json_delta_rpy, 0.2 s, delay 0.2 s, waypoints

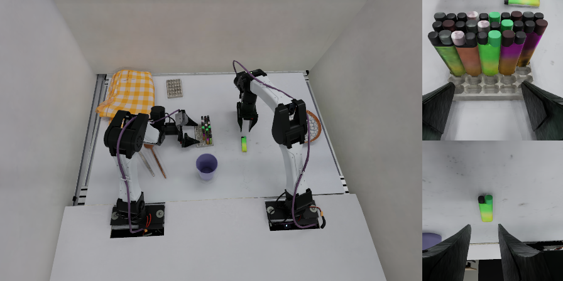R 355 -148 62, -18 1 -98, -7 -100 0, 34. L 360 74 27, 9 -98 -16, -100 -9 0, 90. Camera -153 38 917, 47 -3 -88, -4 -100 2

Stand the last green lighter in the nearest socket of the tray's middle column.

{"right": {"position": {"x": -1.7, "y": 0.3, "z": -29.9}, "rotation": {"roll": -0.1, "pitch": 0.1, "yaw": -0.1}, "grip": 0.45}, "left": {"position": {"x": -0.8, "y": 1.3, "z": -9.5}, "rotation": {"roll": 1.8, "pitch": 1.6, "yaw": 1.6}, "grip": 0.93}}
